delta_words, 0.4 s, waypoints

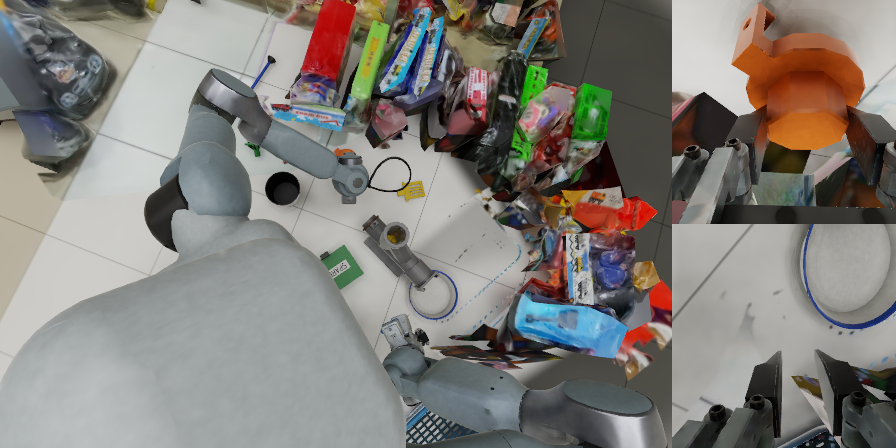R 228 1052 -145, 29 95 14, 85 -32 41, 23. L 35 1120 413, 0 86 51, -100 0 -1, 46. Camera 1191, 0 99 16, 100 0 0

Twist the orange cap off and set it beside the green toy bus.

R right 0 tipaway 0 open 1 L right 1 down 14 near 2 tipaway 0 close 46
